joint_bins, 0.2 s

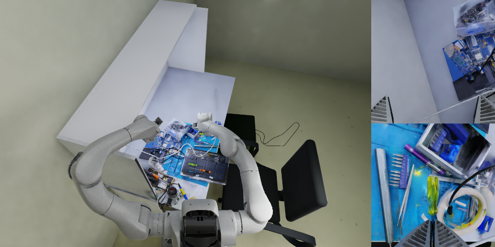R joints 48 3 -138 -47 58 -43 44, 680 -123 91, 25 -17 -95, 96 -11 27, 2. L joints -113 38 149 -120 -134 59 30, 521 285 392, 51 26 -82, -53 -66 -54, 119. Camera -142 31 1435, 57 1 -82, -2 -100 -3

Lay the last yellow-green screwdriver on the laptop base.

129 129 128 128 128 128 129 0 128 128 128 128 128 128 128 254
